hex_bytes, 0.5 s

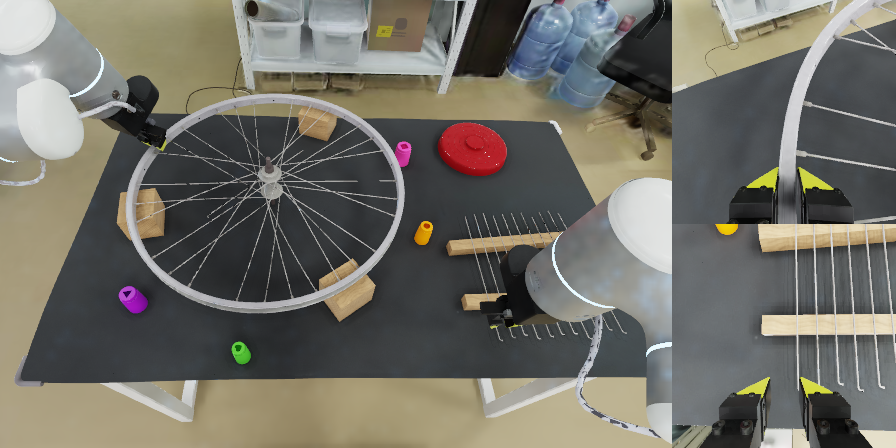R 312 643 238, -1 99 11, 100 1 4, 24. L -380 639 642, 13 94 32, 93 0 -38, 14. Camera 722, 3 83 56, 100 -4 0

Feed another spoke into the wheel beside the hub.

7BD88B83B800800800B61800800800800800800FFF
